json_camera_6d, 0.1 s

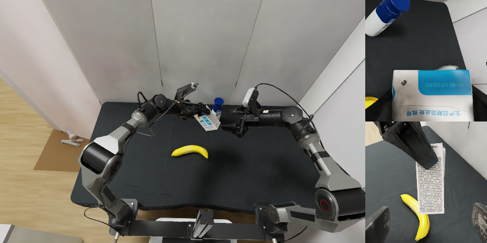R 180 -9 765, -74 1 67, 47 -71 53, 81. L 79 -35 819, 77 12 63, 64 -14 -75, 62. Camera 940, -1 -56 -83
{"right": {"position": [0.180, -0.009, 0.765], "rotation": [-0.478, -0.707, -0.522, 0.466, -0.707, 0.532], "gripper": 0.081}, "left": {"position": [0.079, -0.035, 0.819], "rotation": [-0.004, -0.983, 0.184, 0.644, -0.143, -0.752], "gripper": 0.062}}

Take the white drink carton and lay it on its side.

{"right": {"position": [0.179, -0.009, 0.767], "rotation": [-0.475, -0.709, -0.520, 0.470, -0.705, 0.531], "gripper": 0.080}, "left": {"position": [0.079, -0.034, 0.819], "rotation": [-0.006, -0.983, 0.184, 0.642, -0.145, -0.753], "gripper": 0.058}}
